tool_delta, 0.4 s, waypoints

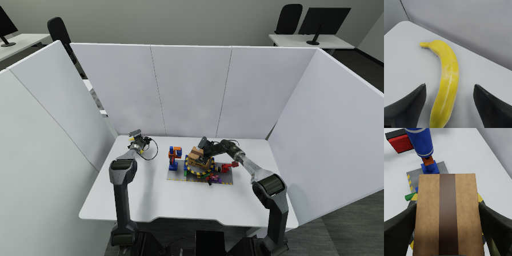R 42 773 506, -58 77 27, 41 -2 91, 80. L -369 875 674, -31 75 58, 88 0 47, 66. Camera 944, 0 73 68, 100 0 0

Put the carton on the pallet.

R494500506501499501488 L501500500499500500499
